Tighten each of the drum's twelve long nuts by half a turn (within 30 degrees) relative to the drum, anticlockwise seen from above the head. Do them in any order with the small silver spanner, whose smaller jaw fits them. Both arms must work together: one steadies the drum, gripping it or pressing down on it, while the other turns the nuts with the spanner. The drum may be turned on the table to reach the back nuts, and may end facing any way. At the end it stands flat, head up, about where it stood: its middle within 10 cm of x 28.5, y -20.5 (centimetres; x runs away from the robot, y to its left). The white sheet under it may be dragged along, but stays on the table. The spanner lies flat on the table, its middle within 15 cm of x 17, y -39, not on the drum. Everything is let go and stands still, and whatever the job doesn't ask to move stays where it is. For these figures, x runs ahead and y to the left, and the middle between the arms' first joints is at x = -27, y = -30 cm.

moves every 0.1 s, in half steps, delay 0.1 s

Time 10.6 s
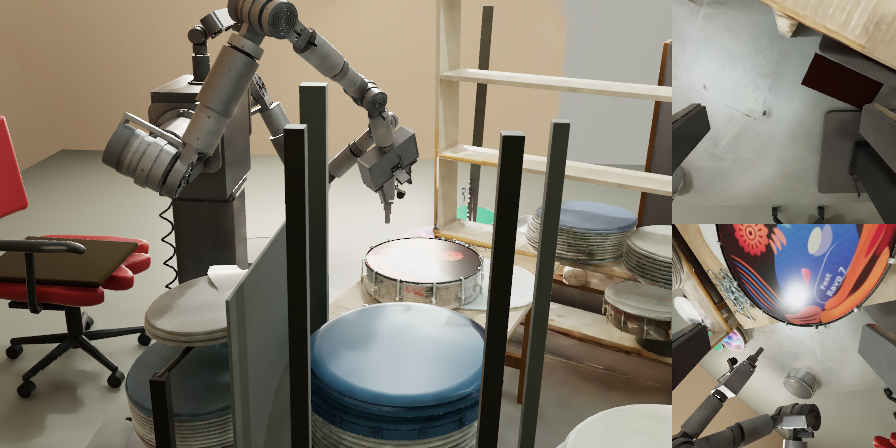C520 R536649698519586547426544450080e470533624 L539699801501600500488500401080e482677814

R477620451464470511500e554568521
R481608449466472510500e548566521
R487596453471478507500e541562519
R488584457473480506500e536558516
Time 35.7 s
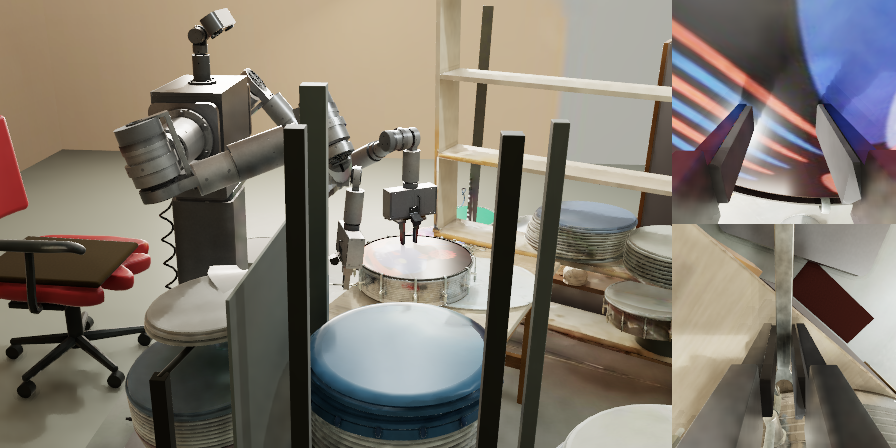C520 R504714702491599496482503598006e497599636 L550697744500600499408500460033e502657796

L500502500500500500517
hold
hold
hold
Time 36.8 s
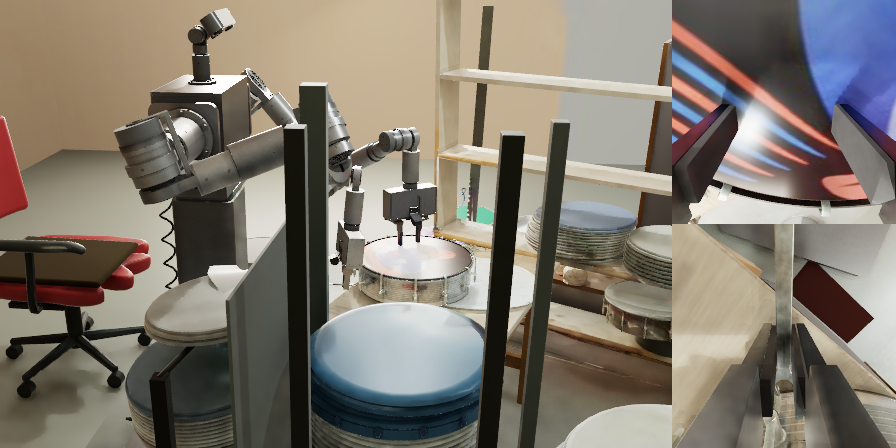C520 R504714702491599496482502598006e497599636 L550698744501600499409501459050e502657796

L494504503
L494504503
L496504501e504496510
Le505494509
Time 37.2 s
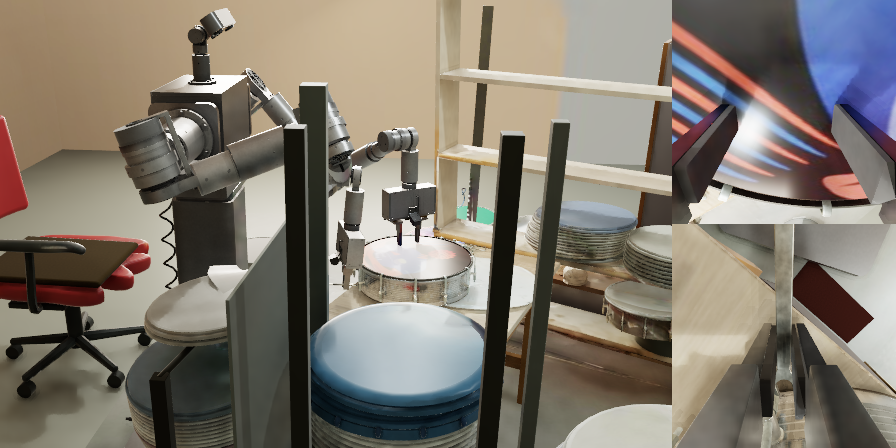C520 R504714702491599496482502598006e497599636 L550698743502600499408501460050e502658797

hold
hold
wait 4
R505500506500510500500
R509500510500520500500
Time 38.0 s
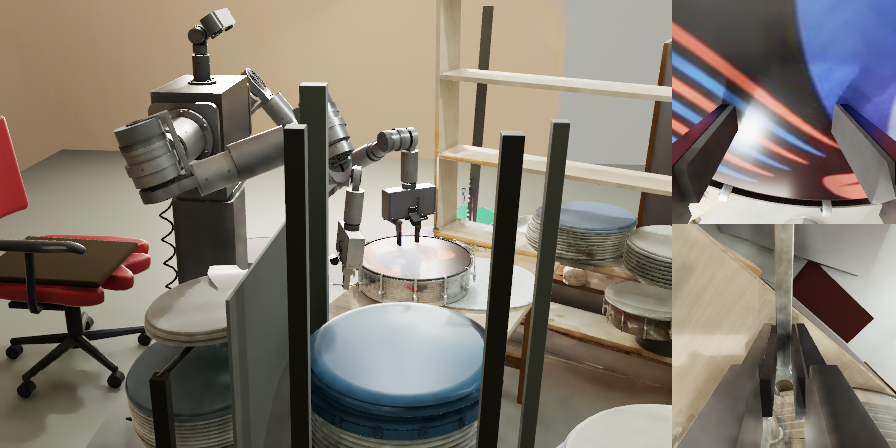C520 R504714702491599496483503599006e497600636 L550698743502600499408501460050e502657798

R508500512500526500500
R507500510500530500500
R510500508500530500500
R512500508500528500500
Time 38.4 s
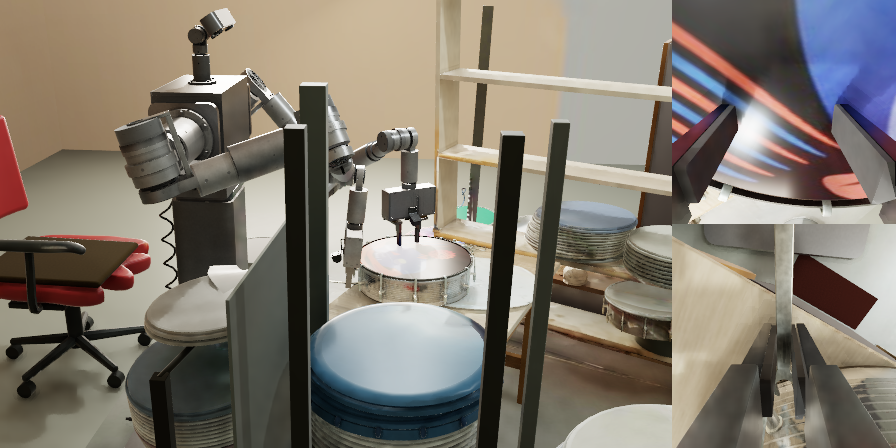C520 R506714705490599498504502600006e497602637 L550698743502600498408501460050e502657798

R512500505500520500500
R510500502500514500500
R506500500500508500500
hold
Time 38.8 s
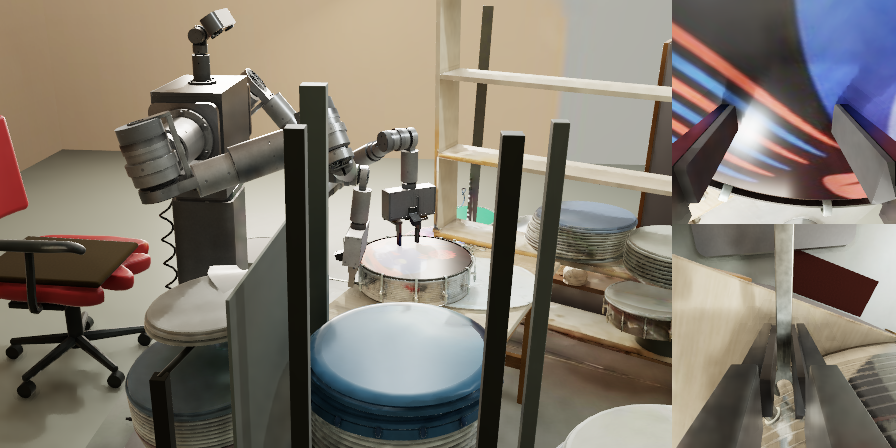C520 R508714706490599500517502598006e497602637 L550698743502600498408501460050e502657798

hold
L499504501
L499504501
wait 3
R496500498
R490500498
R487500498500494500500 L499504501
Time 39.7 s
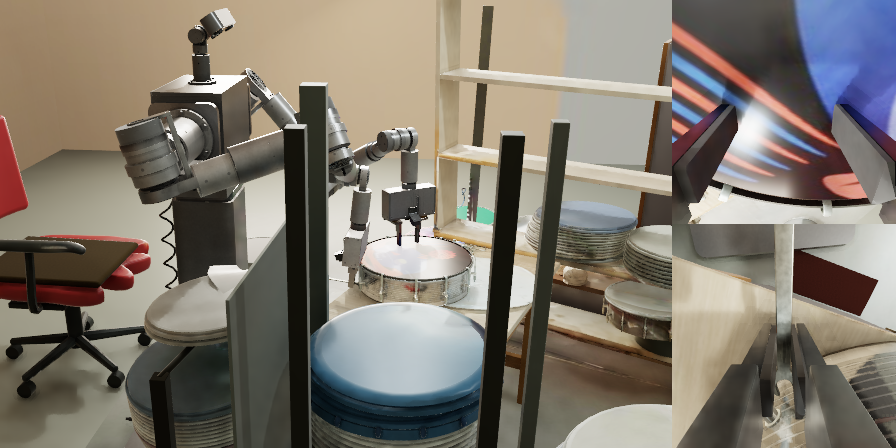C520 R507714706489599500518502598006e497602636 L550698743502600498409501460050e502657798

R482500495500486500500
R483500491500468500500 L499504501
R486500488500450500500
R489500491500460500500e498486507
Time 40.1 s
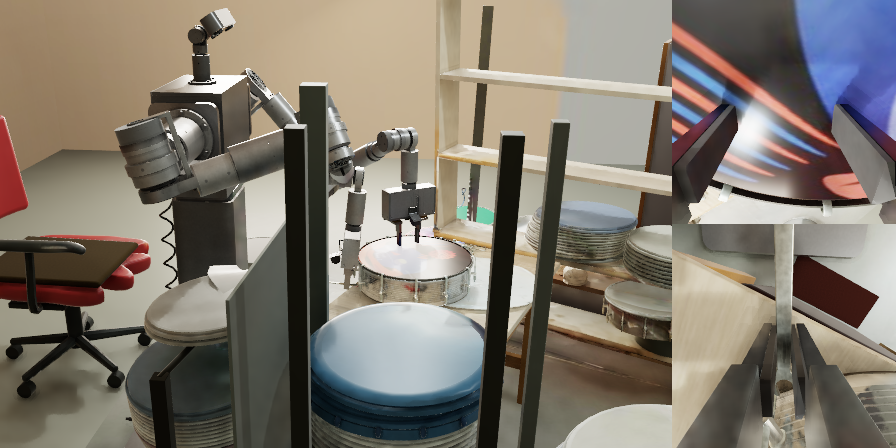C520 R504715704490599498500502600006e497602636 L550698743502600498409501460050e502657798

R492498494500476500500e498484507
R499498496500490500500
R501500501500504500500
R503500503500506500500
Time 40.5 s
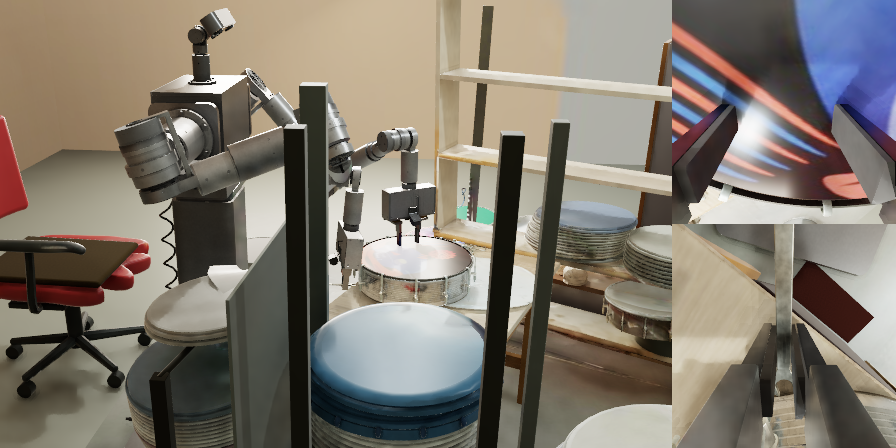C520 R503714703490599496485502599006e497600636 L550698743502600498409501460050e502657798

R503500503500506500500 L499502501
hold
hold
hold
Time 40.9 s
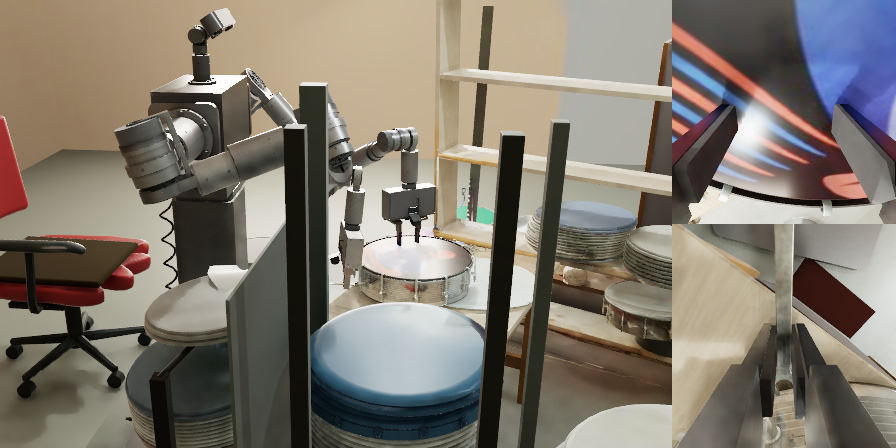C520 R504714703491600497488502599006e497600636 L550698743502600498409501460050e502657798

L499504501
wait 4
R505500506500510500500
R511500512500520500500
R509500513501526501500
R505502512501530501500
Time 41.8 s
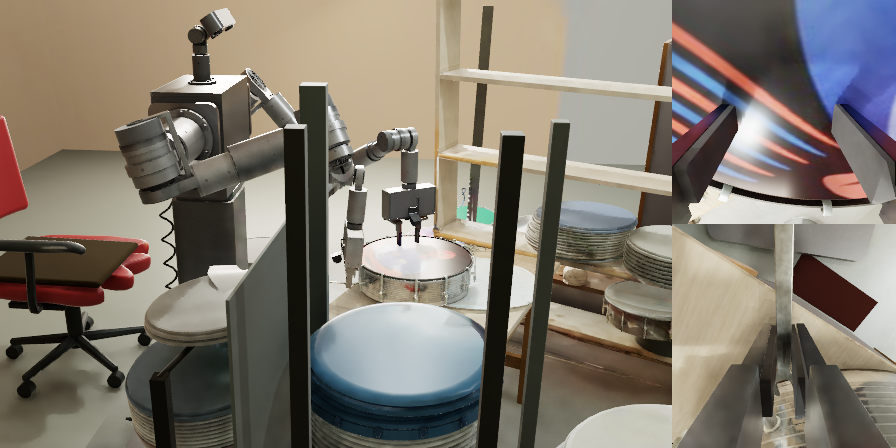C520 R506714704491600497496503600006e497601637 L550698743502600498409501460050e502657798

R510502508500530500500
R514500506500528500500
R511500503500520500500
R510500502500512500500
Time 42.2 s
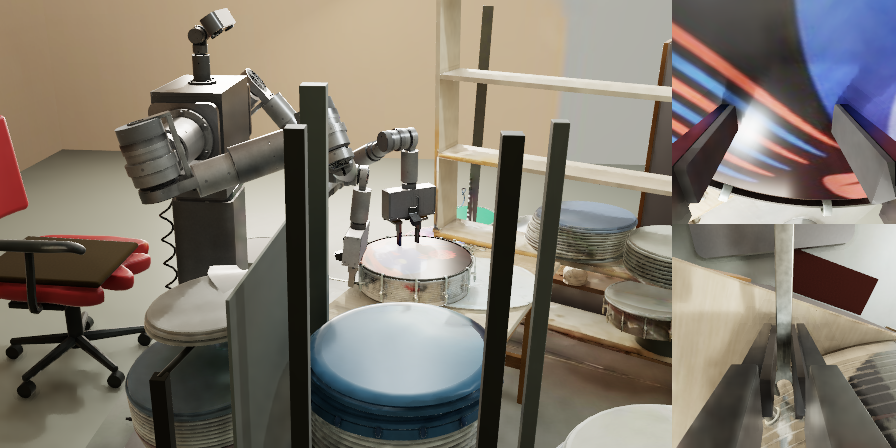C520 R508714706490599500520502598006e497602637 L550698743502600498409501460050e502657798

R507500502500506500500 L497502500
hold
hold
L499504501
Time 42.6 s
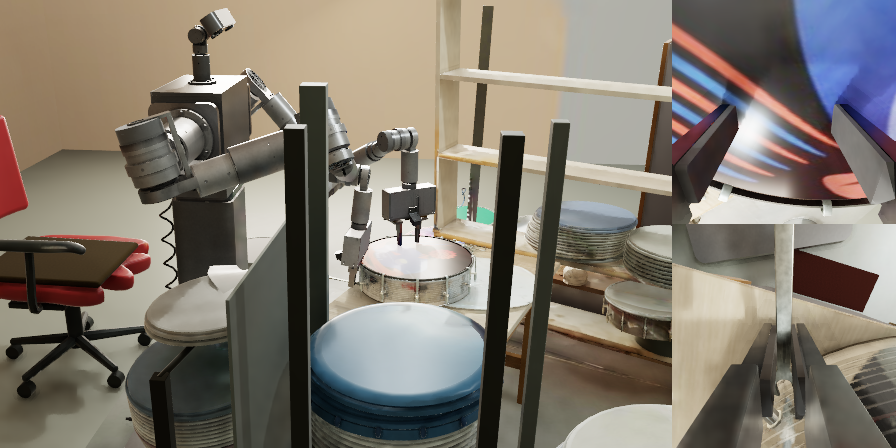C520 R508714706489599500524503597006e497603637 L550698743502600499409501459050e502657798

L499504501
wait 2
L497502500
R497500500
R494500500 L497504500
R487500498500494500500 L497504500
R483500496500488500500
R485500492500468500500
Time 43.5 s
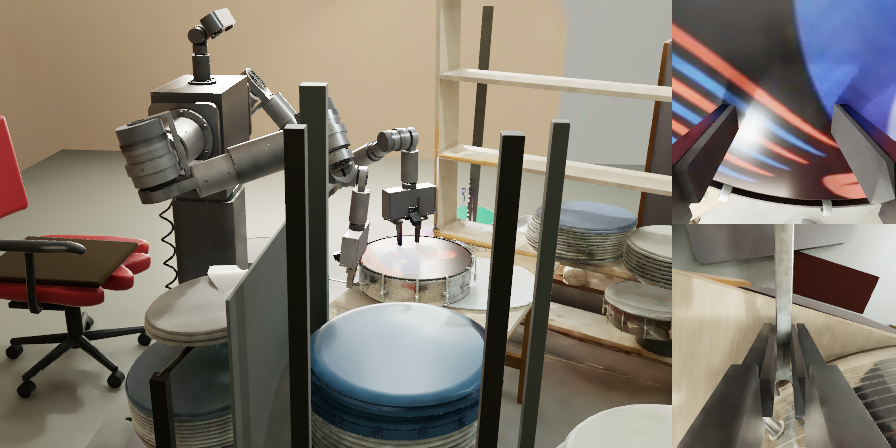C520 R506715706489599500522502598006e497603636 L550698743502600499409501459050e502657798

R488498487500448500500 L499504501
R492498488500460500500
R493500493500474500500 L497502500
R499500499500490500500
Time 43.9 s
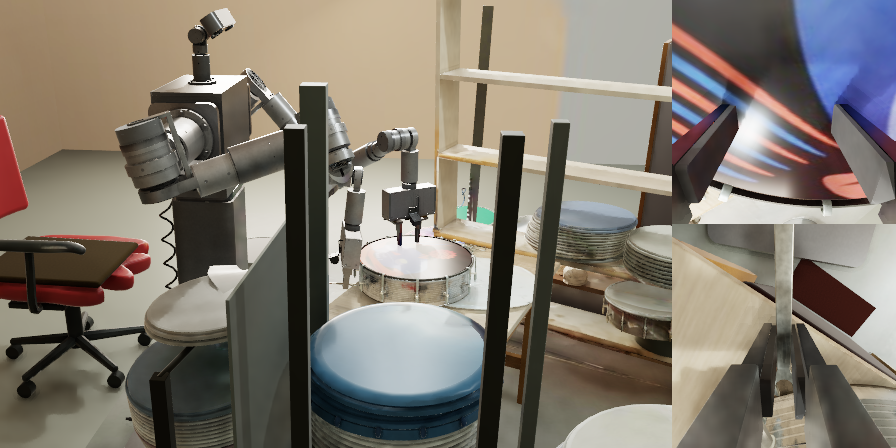C520 R504715704490599497492502600006e497603636 L550698743502600499409501459050e502657798

R504500502500506500500e498494504 L499504501
R504500502500508500500 L499504501
R506500500499506499500
L497502500
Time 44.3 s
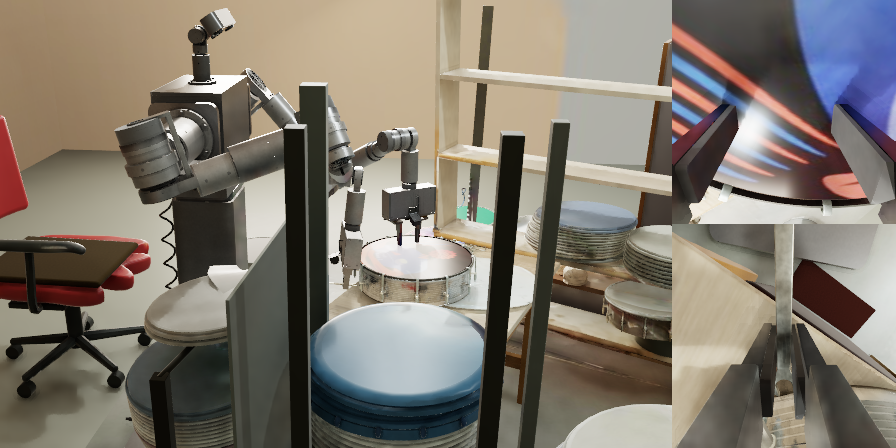C520 R504715704490599497493502600006e497602636 L550698743502600499409501459050e502657798

L497502500
L499504501
L499504501
L497504500
L497504500
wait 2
R500500503 L499502501
R501498504
R503498506 L497504500
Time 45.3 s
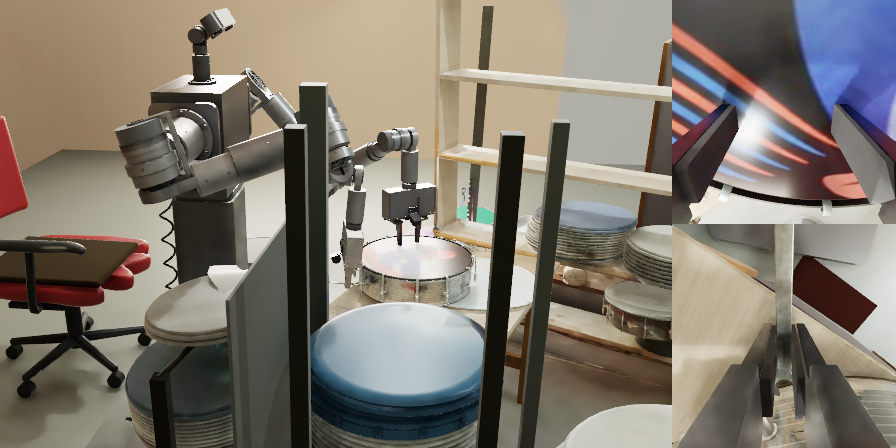C520 R505714704491600497494503600006e497602637 L550698743502600499409501459050e502657798

R501500504 L497504500
R503502506501510501500
R507500507501520501500 L499502501
R508500509500526500500 L497502500
